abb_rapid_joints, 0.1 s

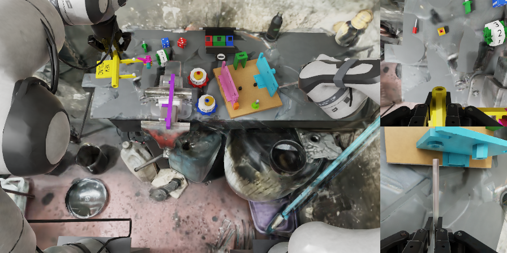R joints -47 34 34 -128 16 182 -145, 632 -426 60, 48 15 -86, 83 25 50, 10. L joints -17 24 14 -100 -8 119 -6, 635 248 194, -6 -3 -100, 11 -99 2, 21. Camera 72 -2 922, 39 0 -92, 2 -100 1
T_ROB_R: MoveAbsJ [-46.6,34.0,34.4,-128.2,16.1,181.9,-144.8], vmax, fine, tool0;
T_ROB_R: g_MoveTo 10.0;
T_ROB_L: MoveAbsJ [-16.8,23.6,14.0,-100.1,-8.3,119.0,-6.4], vmax, fine, tool0;
T_ROB_L: g_MoveTo 21.0;

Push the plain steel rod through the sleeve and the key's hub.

T_ROB_R: g_MoveTo 0.0;
T_ROB_L: MoveAbsJ [-21.5,22.1,15.1,-98.4,-5.4,115.0,-21.9], vmax, fine, tool0;
T_ROB_L: g_MoveTo 0.2;
